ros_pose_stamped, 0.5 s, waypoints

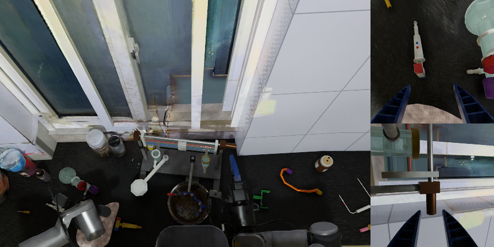R 423 -186 280, 96 14 25, -26 4 97, 31. L 288 444 73, 28 50 -82, 88 -48 0, 61. Camera 45 -24 1316, 45 1 -89, -1 -100 -2
right_pose: {position: {x: 0.4234, y: -0.1860, z: 0.2804}, orientation: {x: 0.383, y: 0.480, z: 0.576, w: 0.541}}
right_gripper: {position: 0.0314}
left_pose: {position: {x: 0.2884, y: 0.4436, z: 0.0735}, orientation: {x: -0.821, y: -0.487, z: -0.258, w: 0.152}}
left_gripper: {position: 0.0610}

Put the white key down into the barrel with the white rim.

right_pose: {position: {x: 0.4233, y: -0.1860, z: 0.2803}, orientation: {x: 0.383, y: 0.480, z: 0.575, w: 0.541}}
right_gripper: {position: 0.0317}
left_pose: {position: {x: 0.2751, y: 0.4553, z: 0.0755}, orientation: {x: -0.789, y: -0.540, z: -0.244, w: 0.165}}
left_gripper: {position: 0.0617}
